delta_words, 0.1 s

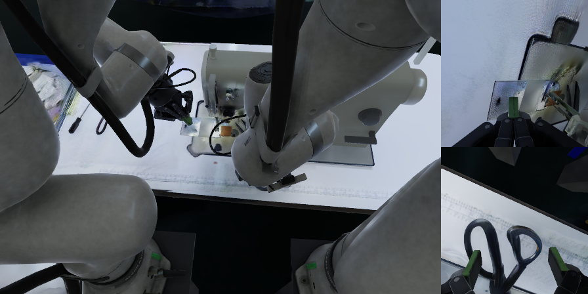R 96 709 331, 8 99 -10, -93 4 -36, 88. L -111 697 505, 45 89 -2, 88 -44 17, 0. Camera 723, -2 86 51, 100 3 0

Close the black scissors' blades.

R down 4 cw 1 close 1 L right 0 tipaway 0
